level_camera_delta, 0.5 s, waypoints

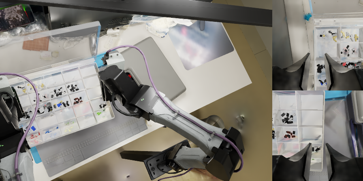R 133 816 210, -26 80 53, 93 6 37, 27. L -177 828 142, -26 67 70, 94 1 34, 28. Camera 936, 28 93 23, 96 -28 0

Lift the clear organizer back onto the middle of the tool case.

R508518502499504494501 L500500500500500500501
